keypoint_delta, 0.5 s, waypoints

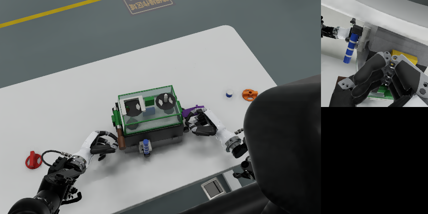R 79 884 544, -95 -26 17, 17 3 99, 0, tips -66 121 182, -75 150 201, -73 119 151, -92 124 140, -112 129 130. L -132 897 482, 90 4 43, -42 35 84, 0, tips 49 124 183, 52 161 193, 53 126 143, 74 131 135, 94 134 126. Camera 968, 0 83 56, 100 0 0

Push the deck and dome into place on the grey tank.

R500500500t500500500i500500500 L500498502501499499501499499
